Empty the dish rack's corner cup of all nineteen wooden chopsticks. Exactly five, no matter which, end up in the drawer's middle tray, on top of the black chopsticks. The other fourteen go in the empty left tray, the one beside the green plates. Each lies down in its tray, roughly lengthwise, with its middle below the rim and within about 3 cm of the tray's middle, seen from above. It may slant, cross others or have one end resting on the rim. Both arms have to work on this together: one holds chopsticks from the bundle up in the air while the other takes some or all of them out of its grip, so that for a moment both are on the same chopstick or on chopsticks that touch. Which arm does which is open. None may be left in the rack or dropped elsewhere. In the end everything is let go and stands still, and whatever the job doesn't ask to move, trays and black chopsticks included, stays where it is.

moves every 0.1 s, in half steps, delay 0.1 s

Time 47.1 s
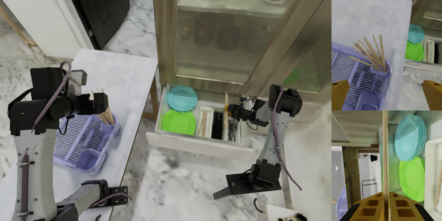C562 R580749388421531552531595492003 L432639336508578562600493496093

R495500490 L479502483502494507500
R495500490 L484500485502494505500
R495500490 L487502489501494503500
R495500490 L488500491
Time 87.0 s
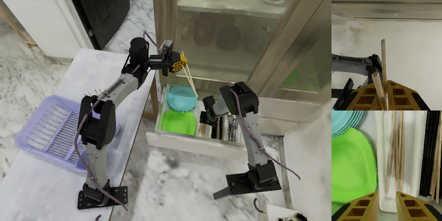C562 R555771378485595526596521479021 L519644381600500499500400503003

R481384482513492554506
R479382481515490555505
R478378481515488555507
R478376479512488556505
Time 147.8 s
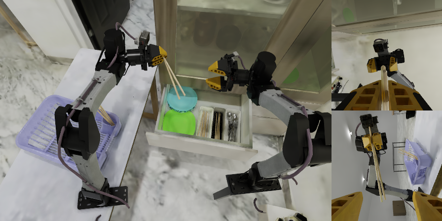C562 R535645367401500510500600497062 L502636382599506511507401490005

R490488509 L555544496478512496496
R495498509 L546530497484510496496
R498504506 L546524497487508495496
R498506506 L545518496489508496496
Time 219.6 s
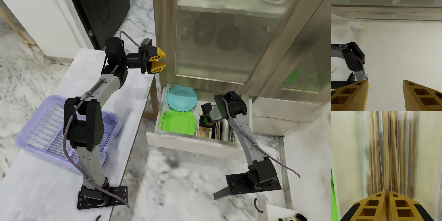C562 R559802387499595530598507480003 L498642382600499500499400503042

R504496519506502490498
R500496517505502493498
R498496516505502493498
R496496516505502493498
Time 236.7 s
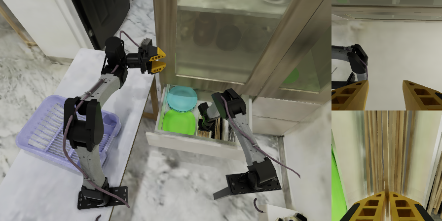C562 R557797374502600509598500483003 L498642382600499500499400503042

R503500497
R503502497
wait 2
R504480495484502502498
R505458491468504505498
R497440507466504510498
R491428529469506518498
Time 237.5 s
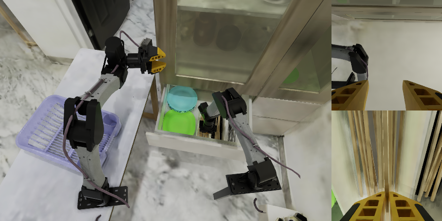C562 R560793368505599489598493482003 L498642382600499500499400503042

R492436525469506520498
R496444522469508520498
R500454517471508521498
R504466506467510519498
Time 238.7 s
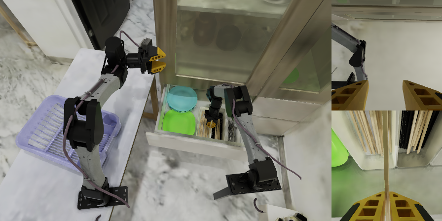C562 R562775368488585449597498475003 L498642382600499500499400503042

R500524489494504504498
R502524488494502504498
R502526488495502502498
R502526488495502502498
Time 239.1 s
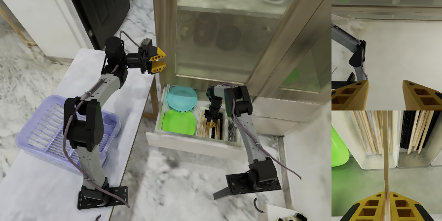C562 R561775368488585449597499475003 L498642382600499500499400503042

R502526488495504502498
R502526488495504502498
R503526486495502502498
R503526486495502502498
R503526486495504502498
R503526486495504502498
R503526486495502502498
R503526486495502502498
R503526486495504502498
R503526486495504502498
R503526486495502502498
R503526486495502502498
R503526486495502502498
R503526486495504502498
R503526486495504502498
R502522488495502502498
R501518492
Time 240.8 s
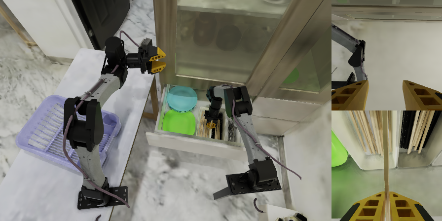C562 R562776367488584448597499475003 L498642382600499500499400503042

R500516494
R500516494
R500516494
R500516494
R501516492
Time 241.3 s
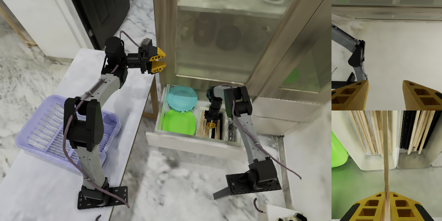C562 R562776367488585448597499475003 L498642382600499500499400503042

R501516492
R505522491
R508530490
R508528490
R506530490
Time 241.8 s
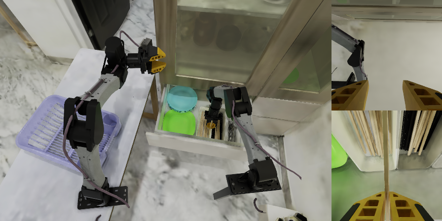C562 R562778367488584448597499475003 L498642382600499500499400503042

R505530493
R504528495
R505528493
R504530495
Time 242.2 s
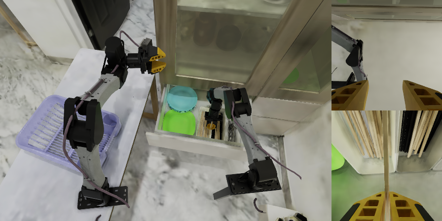C562 R562780367488584447597499475003 L498642382600499500499400503042

R504526495
R505522493
R505518493
R505516493
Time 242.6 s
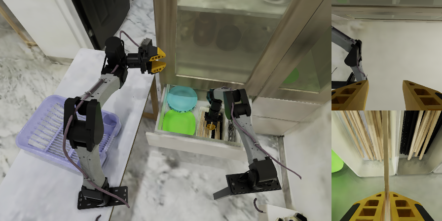C562 R562781367487584448597499475003 L498642382600499500499400503042

R503516493
R503516493
R503516493
R503516493
R503516493
R503516493
R503516493
R503516493
R504512491
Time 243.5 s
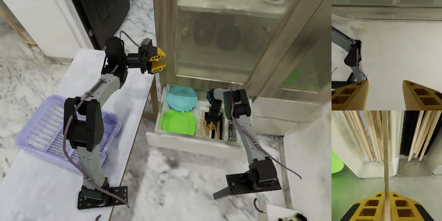C562 R563782367487584448597499475003 L498642382600499500499400503042

R502506494
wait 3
R501504498
hold
R501504498
R501504498
hold
R501504498
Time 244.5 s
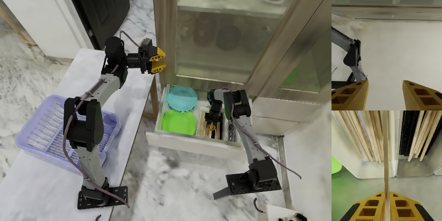C562 R563783366486584447597499474003 L498642382600499500499400503042

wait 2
R496500499
R494498500
R489498500
R486498503
R481498504
R479500505
R475500503
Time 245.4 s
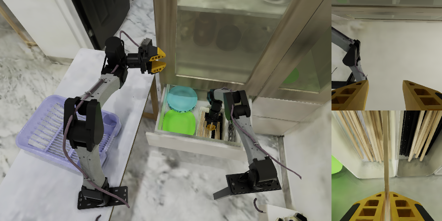C562 R563783367486584447597499474003 L498642382600499500499400503042

R471500502
R475498499
R477498498
R480498496
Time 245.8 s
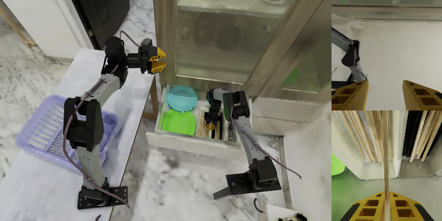C562 R562783367486584447596499473003 L498642382600499500499400503042

R480498496
R480498496
R480498496
R482498497
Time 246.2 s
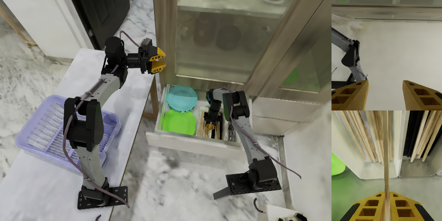C562 R561783367486584447597499474003 L498642382600499500499400503042

R487498499
R491496501
R492494503
R492494505
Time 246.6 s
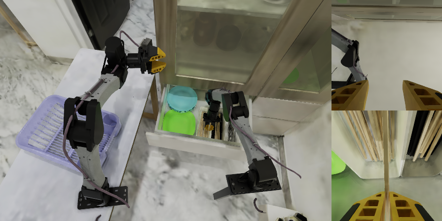C562 R560783366486583446597500474003 L498642382600499500499400503042

R492494505
R492494505
R492494505
R492494505
R493494506
R493494506
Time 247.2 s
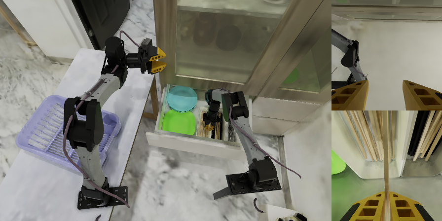C562 R560783366486583446597500474003 L498642382600499500499400503042

R493494506
R493494506
R493494506
R493494506
R493494506
R493494506
R493494506
R493494506
R496484505
R500472504
R511474500
R521472502
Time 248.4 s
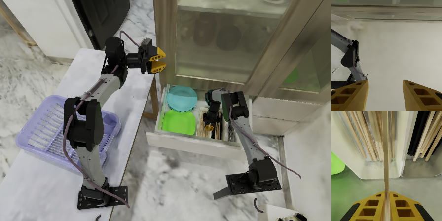C562 R560784365486583446597499474003 L498642382600499500499400503042

R519472507
R519478512
R520484514
R518484515
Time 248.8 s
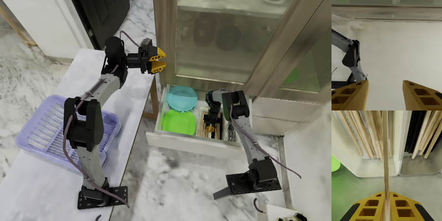C562 R561784364486582445597499474003 L498642382600499500499400503042

R516490513
R515496512
R515500512
R515504512
R515504512
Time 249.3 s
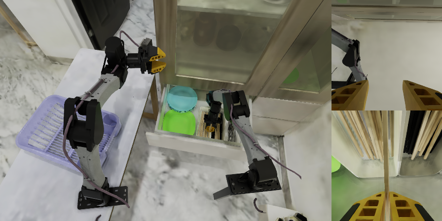C562 R561784364485583446597500474003 L498642382600499500499400503042

R513504510
R512502509
R512502507
R512502507
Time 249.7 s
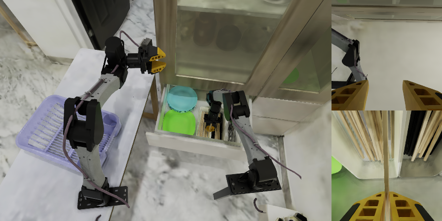C562 R561784365485583446596500474003 L498642382600499500499400503042

R513502505
R513502505
R513500505
R513500505
R513500505
R513500505
R513500505
R513500505
R511500504
R509500504
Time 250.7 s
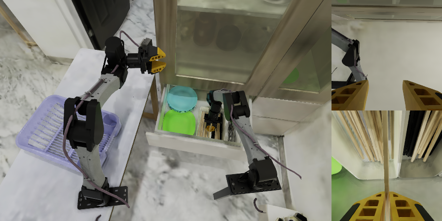C562 R562784365485583446596500473003 L498642382600499500499400503042

R506500502
R506500502
R506500502
R504500501
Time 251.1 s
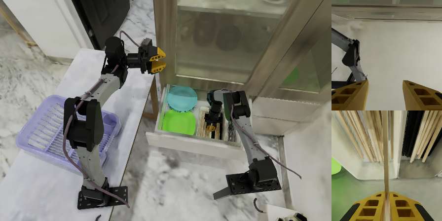C562 R562784366485583447597500474003 L498642382600499500499400503042

R504500501
R504500501
R504500501
R504500501
R504500501
hold
R498486499
R493472495
R492462493
R491452495
R492444505
R491440512
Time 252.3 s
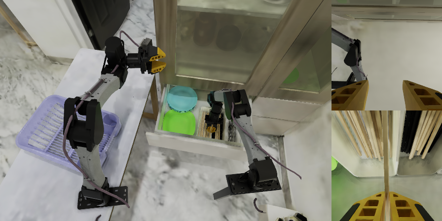C562 R563783363485582445597500474003 L498642382600499500499400503042

R497450514
R503460514
R502476511
R500484511
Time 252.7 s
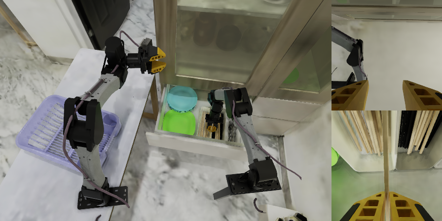C562 R563780363486582445597499474003 L498642382600499500499400503042

R499488513
R498492512
R498498512
R498504512
R498504510
R499504504
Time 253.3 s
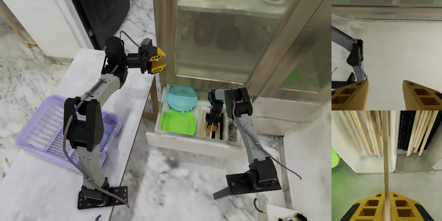C562 R563781364486583447597500474003 L498642382600499500499400503042

hold
R497500503
R496500505
R496498505
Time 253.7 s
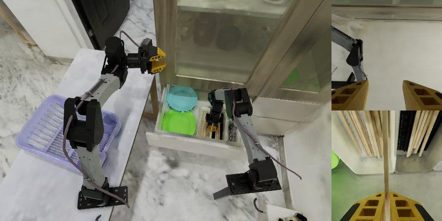C562 R563781364486583446597500474003 L498642382600499500499400503042

R497498503
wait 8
R497502501
R497506501
R497510501
R498512499
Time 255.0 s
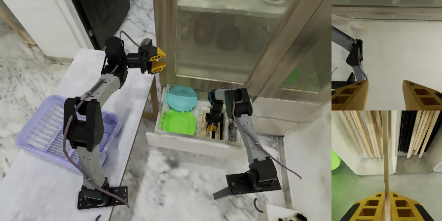C562 R563781365486584447597500474003 L498642382600499500499400503042

R500514496
R498514493
R498510493
R498504493
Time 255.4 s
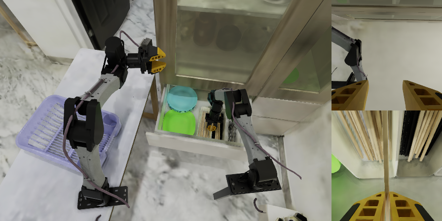C562 R563783365486584447597500474003 L498642382600499500499400503042

R500502496
R500502496
R500502496
R498502493499498502498
R498502493
R498502493499496504498
R499500491499494504498
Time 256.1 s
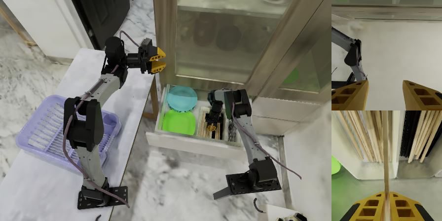C562 R563783366486584448597500474003 L498642382600499500499400503042

R499500491499494504498
R499500491499492504498
R499500491499492504498
R501500492499492504498
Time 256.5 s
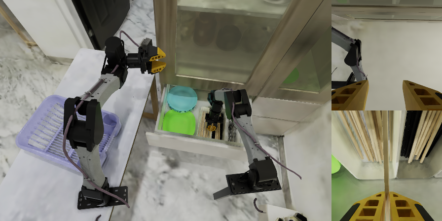C562 R563783366486584448597501476003 L498642382600499500499400503042

R501500492499494504498
R499500491
R499500491
R499500491
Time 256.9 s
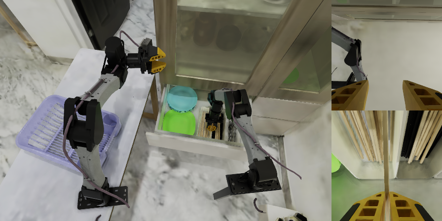C562 R563783366486584448597502477003 L498642382600499500499400503042

R499500491
R499500491
R499500491
R499500491
R499500491
R501500492
R501500492
R500500494
